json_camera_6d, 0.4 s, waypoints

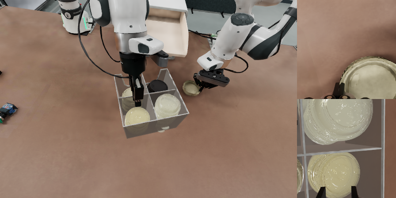R -41 5 504, 3 84 55, 27 52 -81, 37. L 270 -50 734, -9 59 80, -94 -31 12, 3. Camera 567, 9 -58 -81
{"right": {"position": [-0.041, 0.005, 0.504], "rotation": [0.963, -0.169, 0.210, 0.268, 0.521, -0.811], "gripper": 0.037}, "left": {"position": [0.270, -0.050, 0.734], "rotation": [-0.325, 0.743, -0.585, -0.941, -0.314, 0.123], "gripper": 0.003}}

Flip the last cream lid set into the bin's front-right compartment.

{"right": {"position": [-0.037, -0.037, 0.472], "rotation": [0.958, -0.182, 0.222, 0.285, 0.516, -0.808], "gripper": 0.037}, "left": {"position": [0.273, -0.056, 0.732], "rotation": [-0.326, 0.748, -0.578, -0.941, -0.315, 0.123], "gripper": 0.000}}
